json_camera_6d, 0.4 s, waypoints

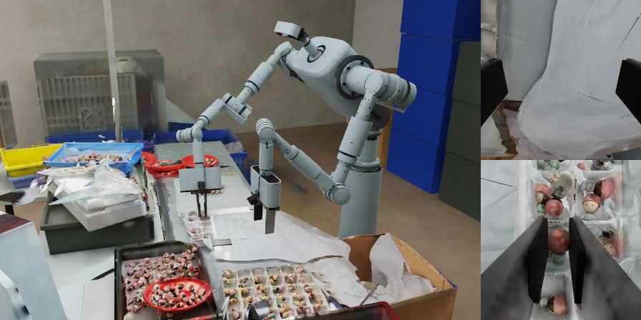R -143 204 1795, 7 99 -8, -98 6 -17, 16. L 76 206 1545, -1 94 35, -35 -33 88, 88. Camera 857, 0 -94 -34
{"right": {"position": [-0.143, 0.204, 1.795], "rotation": [0.168, -0.092, -0.982, -0.983, 0.060, -0.174], "gripper": 0.016}, "left": {"position": [0.076, 0.206, 1.545], "rotation": [-0.937, 0.110, -0.333, -0.350, -0.331, 0.876], "gripper": 0.088}}

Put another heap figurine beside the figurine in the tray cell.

{"right": {"position": [-0.143, 0.205, 1.794], "rotation": [0.164, -0.095, -0.982, -0.983, 0.063, -0.171], "gripper": 0.015}, "left": {"position": [0.076, 0.206, 1.545], "rotation": [-0.936, 0.109, -0.334, -0.351, -0.331, 0.876], "gripper": 0.088}}
